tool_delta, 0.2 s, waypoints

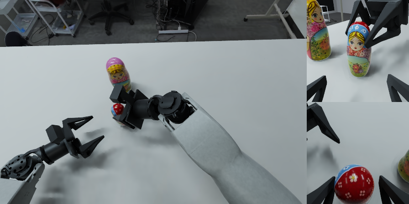R -128 463 198, -82 53 22, 26 0 97, 58. L -210 486 144, 81 13 58, 58 2 -81, 82. Camera 559, -3 90 44, 100 3 0

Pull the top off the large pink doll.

R531502478500504500532 L536483508498490501508
